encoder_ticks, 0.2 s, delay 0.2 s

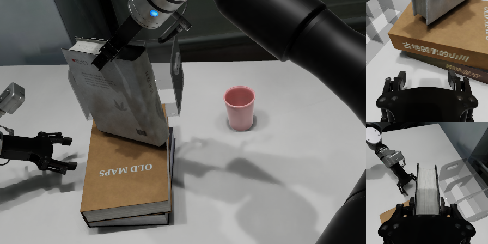R joints 73 29 -60 -86 47 56 39, 508 39 293, 23 69 -69, 95 -31 0, 39. L joints -28 54 43 -83 -32 15 -47, 480 190 59, 36 -71 -60, -90 -44 0, 67. Camera -12 -214 675, 67 19 -71, 12 -98 -15
2879,2380,1363,1065,2578,2687,2490,39,1729,2667,2543,1103,1687,2213,1516,67

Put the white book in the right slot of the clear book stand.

2750,2347,1501,897,3110,2818,1742,0,1729,2667,2543,1103,1687,2213,1516,67
